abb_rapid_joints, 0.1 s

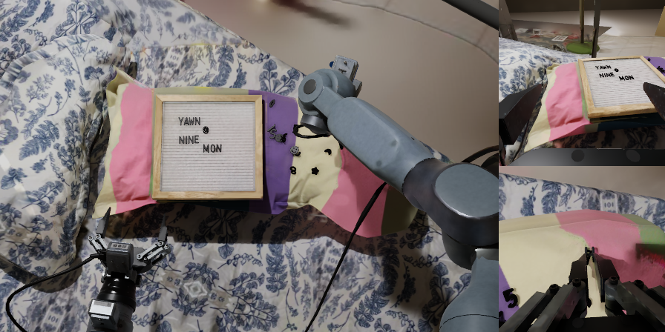R joints 5 77 -74 41 144 -22 56, 635 -186 50, 18 -22 -96, -40 -91 13, 9. L joints 95 -78 -29 -102 -10 -9 2, 430 217 161, 97 -12 -23, -12 -99 2, 101. Camera 111 12 1365, 32 0 -95, -1 -100 0
T_ROB_R: MoveAbsJ [4.8,77.2,-73.6,41.4,144.5,-21.8,56.2], vmax, fine, tool0;
T_ROB_R: g_MoveTo 9.4;
T_ROB_L: MoveAbsJ [95.3,-78.0,-28.6,-102.2,-9.6,-8.7,2.3], vmax, fine, tool0;
T_ROB_L: g_MoveTo 101.4;

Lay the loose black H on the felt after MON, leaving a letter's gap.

T_ROB_R: MoveAbsJ [6.0,75.9,-73.1,43.9,145.1,-21.4,57.7], vmax, fine, tool0;
T_ROB_R: g_MoveTo 7.9;
